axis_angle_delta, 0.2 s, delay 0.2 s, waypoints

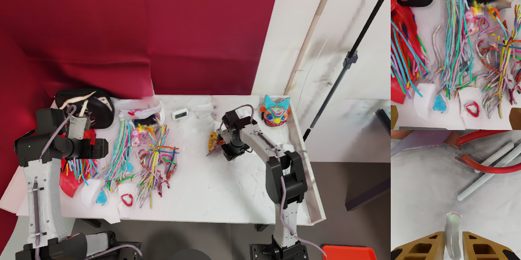R 378 -153 72, 5 7 -100, 52 -85 -3, 14. L 276 355 309, 49 -1 -87, 1 -100 2, 94. Camera -107 -26 981, 56 3 -83, 2 -100 -2

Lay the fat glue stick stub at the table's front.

right position: -5.8 -3.7 0.4; rotation: -0.05 0.07 -1.00 16.2; gripper: 1.0
left position: 0.0 0.0 0.0; rotation: -0.20 -0.97 -0.12 0.1
